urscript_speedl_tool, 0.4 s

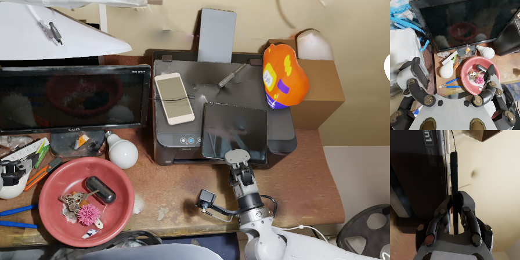R 233 830 368, -29 -6 95, -1 -100 -6, 11. L -263 732 297, 6 56 82, 100 1 -7, 121. Camera 1037, 15 88 45, 99 -16 0

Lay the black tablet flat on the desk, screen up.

speedl(in_tool([0.034, 0.022, -0.109, -0.02, 0.11, 0.00]), a=5) # right
rq_move(255) # right
speedl(in_tool([0.000, 0.000, 0.000, 0.00, 0.00, 0.00]), a=5) # left
rq_move(0) # left
